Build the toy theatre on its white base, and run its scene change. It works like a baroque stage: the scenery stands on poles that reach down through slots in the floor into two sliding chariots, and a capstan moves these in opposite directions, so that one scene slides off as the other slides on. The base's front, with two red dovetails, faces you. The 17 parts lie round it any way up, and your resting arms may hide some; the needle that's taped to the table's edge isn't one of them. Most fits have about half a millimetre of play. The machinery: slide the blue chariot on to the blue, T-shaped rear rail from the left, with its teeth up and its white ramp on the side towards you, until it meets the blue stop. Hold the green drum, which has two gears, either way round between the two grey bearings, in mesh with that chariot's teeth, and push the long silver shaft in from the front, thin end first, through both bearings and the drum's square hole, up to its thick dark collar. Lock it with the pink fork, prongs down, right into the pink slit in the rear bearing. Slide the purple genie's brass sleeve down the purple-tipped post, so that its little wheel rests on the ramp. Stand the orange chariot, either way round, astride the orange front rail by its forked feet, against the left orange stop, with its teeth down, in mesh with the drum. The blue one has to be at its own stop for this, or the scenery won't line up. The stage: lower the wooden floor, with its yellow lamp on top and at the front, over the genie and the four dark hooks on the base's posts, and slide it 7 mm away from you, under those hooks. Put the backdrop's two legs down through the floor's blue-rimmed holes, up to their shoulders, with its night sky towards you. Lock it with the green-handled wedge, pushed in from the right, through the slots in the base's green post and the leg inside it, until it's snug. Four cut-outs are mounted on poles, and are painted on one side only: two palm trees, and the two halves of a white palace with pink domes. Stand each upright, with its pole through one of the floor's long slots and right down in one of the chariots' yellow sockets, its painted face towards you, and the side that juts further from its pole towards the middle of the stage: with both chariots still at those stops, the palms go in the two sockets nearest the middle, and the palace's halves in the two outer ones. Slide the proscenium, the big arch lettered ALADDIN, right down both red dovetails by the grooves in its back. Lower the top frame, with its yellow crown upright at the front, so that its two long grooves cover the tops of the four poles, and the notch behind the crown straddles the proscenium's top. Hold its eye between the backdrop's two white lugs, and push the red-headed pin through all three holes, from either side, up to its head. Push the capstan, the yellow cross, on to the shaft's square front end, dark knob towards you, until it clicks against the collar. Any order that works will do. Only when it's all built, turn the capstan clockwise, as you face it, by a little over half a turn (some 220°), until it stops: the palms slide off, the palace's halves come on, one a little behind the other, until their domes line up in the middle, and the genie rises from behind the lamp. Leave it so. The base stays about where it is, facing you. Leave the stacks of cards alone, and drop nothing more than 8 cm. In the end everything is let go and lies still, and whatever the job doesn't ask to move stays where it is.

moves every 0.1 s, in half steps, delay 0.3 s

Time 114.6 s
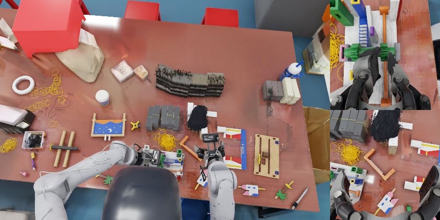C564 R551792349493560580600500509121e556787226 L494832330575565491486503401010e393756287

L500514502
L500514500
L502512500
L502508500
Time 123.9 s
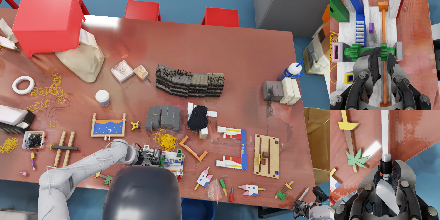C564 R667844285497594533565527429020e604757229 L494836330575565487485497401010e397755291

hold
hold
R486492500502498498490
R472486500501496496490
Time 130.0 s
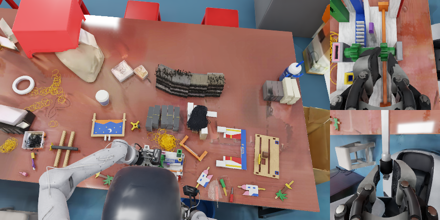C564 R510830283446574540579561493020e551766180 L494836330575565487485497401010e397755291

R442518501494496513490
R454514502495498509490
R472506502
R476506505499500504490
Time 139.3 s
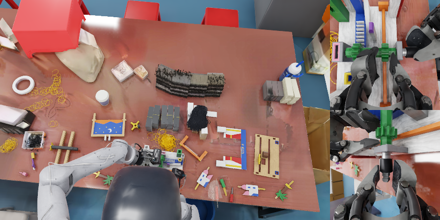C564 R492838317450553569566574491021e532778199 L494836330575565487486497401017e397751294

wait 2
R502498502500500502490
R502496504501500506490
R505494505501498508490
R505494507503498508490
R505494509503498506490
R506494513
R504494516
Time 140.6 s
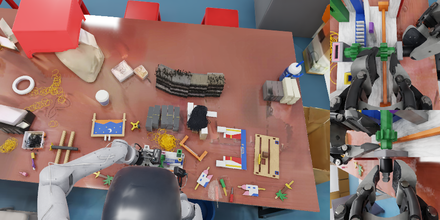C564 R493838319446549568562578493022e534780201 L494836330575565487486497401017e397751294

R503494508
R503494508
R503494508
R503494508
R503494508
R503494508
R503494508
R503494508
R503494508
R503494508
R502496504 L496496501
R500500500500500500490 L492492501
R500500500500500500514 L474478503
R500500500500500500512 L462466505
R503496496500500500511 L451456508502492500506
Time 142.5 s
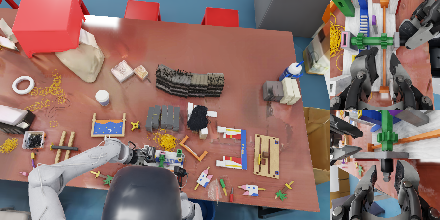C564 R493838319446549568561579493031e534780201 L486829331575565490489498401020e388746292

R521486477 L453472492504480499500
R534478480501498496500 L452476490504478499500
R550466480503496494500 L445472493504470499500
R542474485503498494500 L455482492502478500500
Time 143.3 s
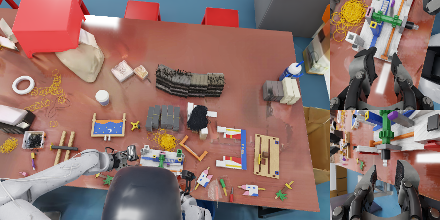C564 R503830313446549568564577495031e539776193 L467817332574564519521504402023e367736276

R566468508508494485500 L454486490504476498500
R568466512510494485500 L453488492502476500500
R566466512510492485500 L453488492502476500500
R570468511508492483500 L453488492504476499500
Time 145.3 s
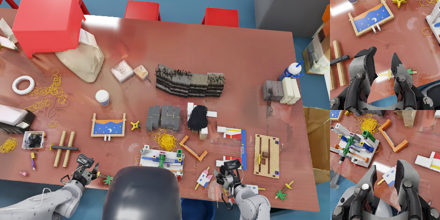C564 R563804321457555572590531530031e574772198 L415807329524552582591516463023e353716250

L430516487504464499500
L430516489506464499500
L430516491506464499500
L430518491506464499500
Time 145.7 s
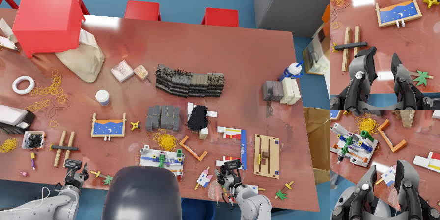C564 R563804321458555572591530530031e574772198 L402807328504549587598516486023e353716250

L431518493506464499500
L431520493506464499500
L429522493506464499500
L429524493506464499500e505534493
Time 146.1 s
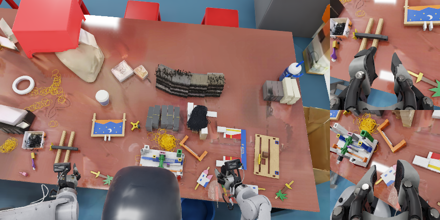C564 R563804321458555572591530530031e574772198 L388810326481544588598515513023e353720251

L459516495504478499500e503524492
L459518493504478499500
L441522493506468499500
L457516497504478499500
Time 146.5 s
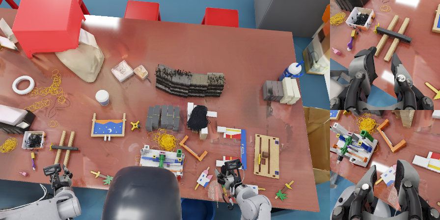C564 R563804321458555572591530530031e574772198 L373814325459540582591513539023e355726251

L459518497504480499500
L443526493506470499500
L455520496504478499500
L457522497504478499500
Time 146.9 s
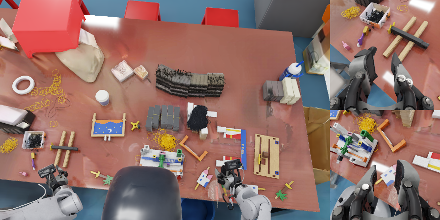C564 R563804321458555572591530530031e574772198 L363817324445538574582511556023e356731251

L443528493506468499500
L457520495504478499500
L457522495504478499500
L443532493506470499500
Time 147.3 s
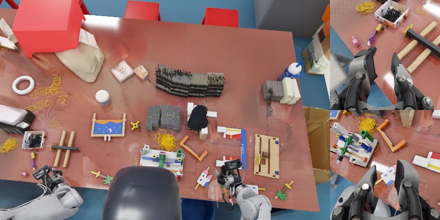C564 R563804321458555572591530530031e574772198 L353822322432536564570509571023e358736252

L455524496506476499500
L457524497506478499500
L449532496506472499500
L455530496504476499500e522538499
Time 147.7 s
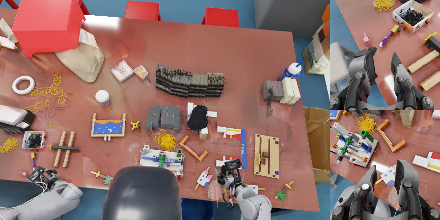C564 R563804321458555572591530530031e574772198 L343827321422535551556506582023e361742253

L464526499504482499500e520534497
L467528494504482499500
L471526496504484499500
L478520499502488500500
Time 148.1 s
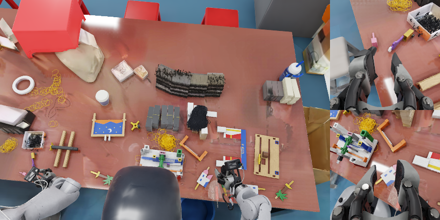C564 R563804321458555572591530530031e574772198 L335833321414534539543503590023e364748254

L480514499502490500500
L486510500502494500500
L490508501502494500500
L492508501
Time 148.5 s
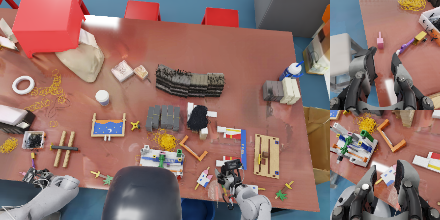C564 R563804321458555572591530530031e574772198 L329838319411533531534501594023e368753255

L492510501502494500500
L490510499
L490510501502494500500
L492506501
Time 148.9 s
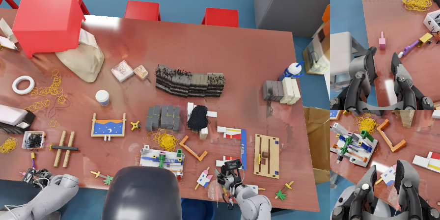C564 R563804321458555572591530530031e574772198 L328839319410533529530501595023e369755256

L496502502
L498500500
hold
hold
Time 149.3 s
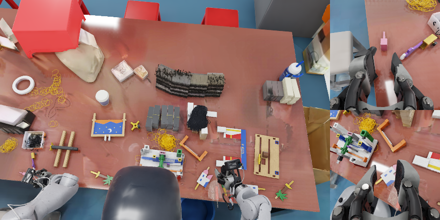C564 R563804321458555572591530530031e574772198 L326841319409533526527500596023e371757257

L492502503
L486504504
L477506507
L471510508502502500500
L465510508
L465510508
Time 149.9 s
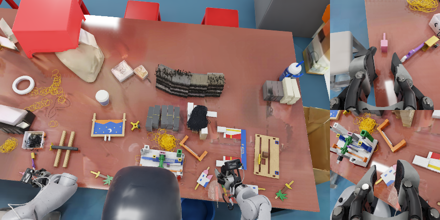C564 R563804321458555572591530530031e574772198 L324842320409533525527500596023e371757258

L471508510
L479506507
L488504503
L494502503
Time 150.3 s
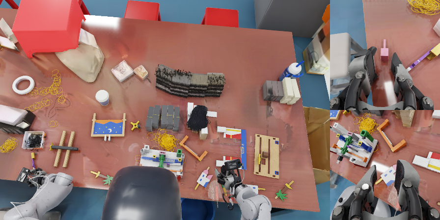C564 R563804321458555572591530530031e574772198 L317844321409533526528499596023e372757259

L498502502
L498502502
L500502502500502500477
L502502502500502500477
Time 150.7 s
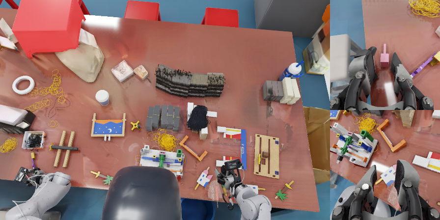C564 R563804321458555572591530530031e574772198 L315845322409533526527499596023e373758260

L502502500500500500487
L502502500500500500487
L502502500500500500487
L502490500
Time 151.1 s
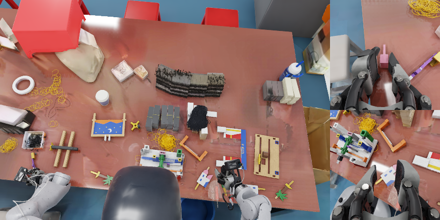C564 R563804321458555572591530530031e574772198 L315845322409532527528499596014e373758260

L502478500
L498460500
L498448498
L500466500
L500490500
L502502498
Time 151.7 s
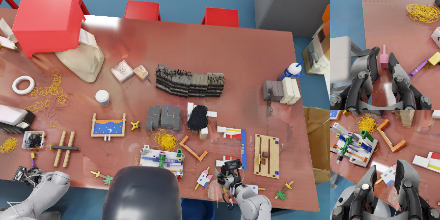C564 R563804321458555572591530530031e574772198 L315839322409532527528499596014e370755259

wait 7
L512492502499498496490
L523484505501498492490
L544472513502496488490
L556466513502494484490
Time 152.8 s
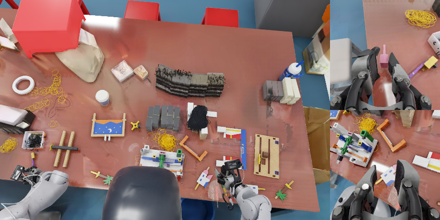C564 R563804321458555572591530530031e574772198 L315836322409533526528499596014e367751258

L557470517504494483490
L554474515504494485490
L562478514504494483490
L569476518503494479490
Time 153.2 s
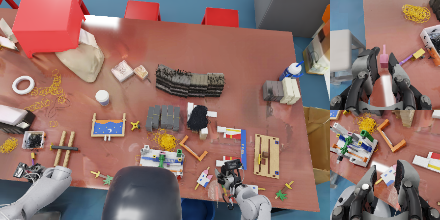C564 R563804321458555572591530530031e574772198 L324831324412541523524496597014e364748256

L569478520503494479490
L571478521504496481490
L573480523504496481490e501488522
L573482523503496479490e500482532
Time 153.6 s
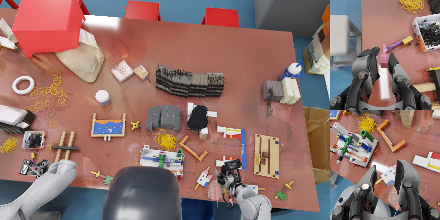C564 R563804321458555572591530530031e574772198 L337827326417552519518492598014e363746257

L569480523502496482490
L569480523502496482490
L568476528502498484490
L570478527504498483490
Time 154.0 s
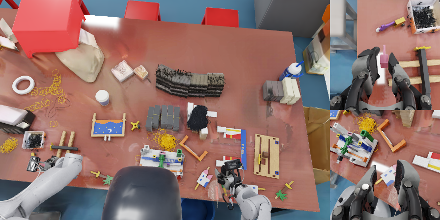C564 R563804321458555572591530530031e574772198 L349824328423562517513489599014e363744260

L570482525504498483490
L571484523502498484490
L573484523502498482490
L573484523502500482490
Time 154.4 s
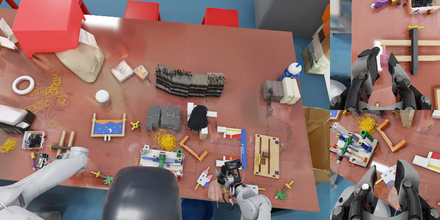C564 R563804321458555572591530530031e574772198 L366821332433573514507487599014e363735271

L573488521502500482490
L573490521500498484490
L575488521500498482490e519484536
L571488523502500484490
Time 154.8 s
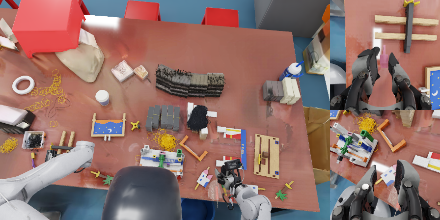C564 R563804321458555572591530530031e574772198 L380819335443581513504487599014e366732277

L569488521502500484490
L575492519500500482490
L575490521500500482490e522482533
L575492519500500482490e525478535
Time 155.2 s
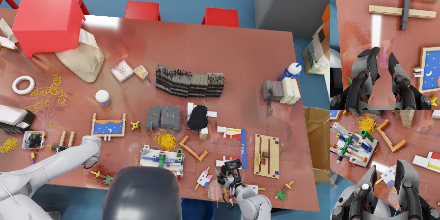C564 R563804321458555572591530530031e574772198 L395818338453588512501487599014e369730283

L569490520500500484490
L569492520500500484490
L573494519500500484490
L575492517500500484490e528484531
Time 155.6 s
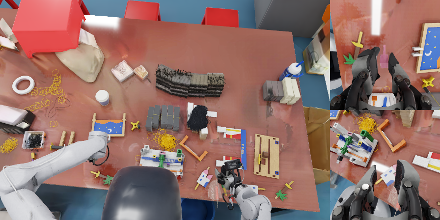C564 R563804321458555572591530530031e574772198 L410816341466593511500488599014e374729289

L575494517500502482490e528480531
L569492518500504484490
L568496516498502484490
L574496515498502484490
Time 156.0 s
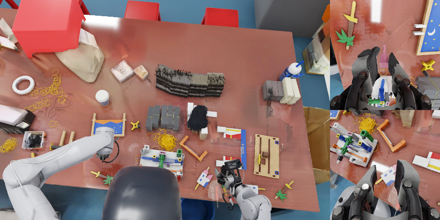C564 R563804321458555572591530530031e574772198 L426816343478597510499489599014e379728293

L574496515500502484490
L576498511498504484490e531496522
L574502509496504484490e533496522
L572500511498504484490
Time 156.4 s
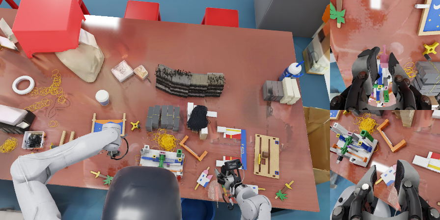C564 R563804321458555572591530530031e574772198 L440815346490599509500491600014e384728298

L572500511498504484490
L574502509498504484490
L575504507498504484490
L573504505496504484490
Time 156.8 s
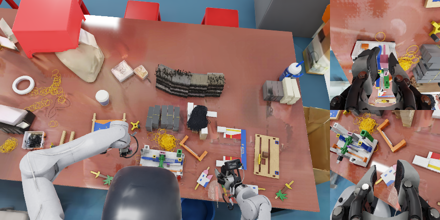C564 R563804321458555572591530530031e574772198 L456815347502600507502493600014e390728302

L573506505496504484490
L573508505496506484490
L573510503496506484490
L569514503496504484490e541530503
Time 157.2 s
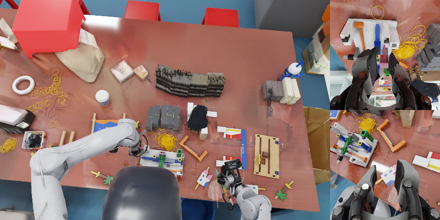C564 R563804321458555572591530530031e574772198 L471816348514599504504495600014e397731304

L561518502498504486490e538532499
L551518502497504490490
L540514501497504492490
L531516502499502494490
